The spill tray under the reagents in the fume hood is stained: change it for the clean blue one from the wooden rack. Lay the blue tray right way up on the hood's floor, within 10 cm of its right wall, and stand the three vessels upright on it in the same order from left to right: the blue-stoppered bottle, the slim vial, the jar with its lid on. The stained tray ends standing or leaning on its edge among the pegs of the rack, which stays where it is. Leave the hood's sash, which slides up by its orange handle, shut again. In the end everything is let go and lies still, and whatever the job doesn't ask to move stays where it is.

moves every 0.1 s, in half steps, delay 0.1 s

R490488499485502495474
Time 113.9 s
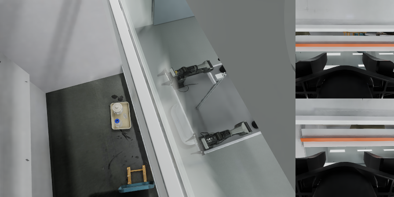C567 R520809424406506467533499406086 L573816284406511469532502405086

R478476497470504488474
R464462494453506482486
R454444493441508482500
R446440490436510482500
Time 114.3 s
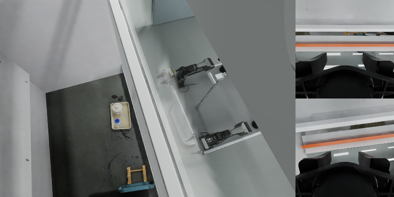C567 R516808423406510468529478407061 L573816284406511469532502405086

R441444488436510484500
R435452486436510484500
R431456485436510484500
R428464482436508484500
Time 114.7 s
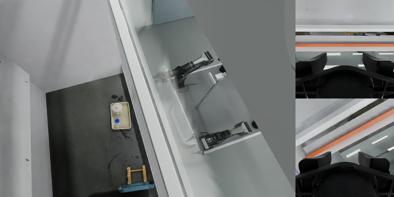C567 R506803421405512471517444419061 L573816284406511469532502405086

R425468478438506485500
R422476475439504487500
R421480473441504488500
R421488473438506489500
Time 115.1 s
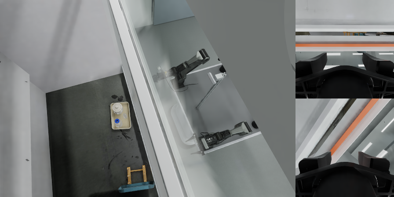C567 R496803418405516471505420440061 L573816284406511469532502405086

R420492475438506489500
R420504475438506489500
R422504473437506491500
R430506476443506493500
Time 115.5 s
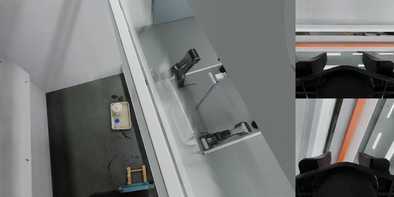C567 R482809413406520471490405470061 L573816284406511469532502405086

R439502479446504496500
R462486487465502503500
R481470494482500509500
R492460497494500513500
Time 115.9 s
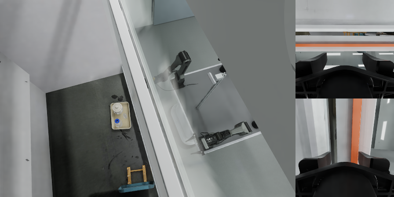C567 R474816409407521470479402496061 L573816284406511469532502405086

R496458499497500514500
R496458499497500514500
R496458499497500514500
R498462499498500512500
